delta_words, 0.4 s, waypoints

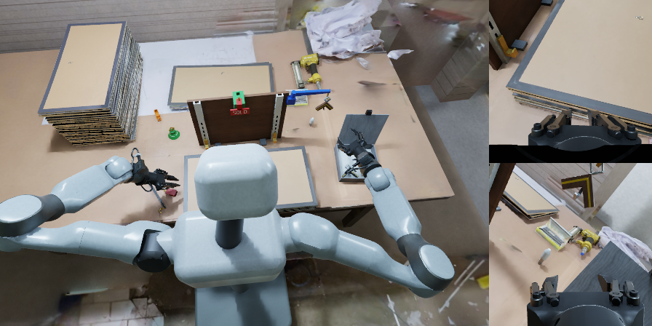R 437 1051 710, -17 36 91, 73 -58 37, 64. L -311 1128 511, 58 79 21, 34 0 -94, 27. Camera 1215, -1 88 47, 100 1 0

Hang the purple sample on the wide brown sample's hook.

R right 69 down 43 near 23 tipnear 26 ccw 1 tipleft 2 open 1 L right 0 close 1
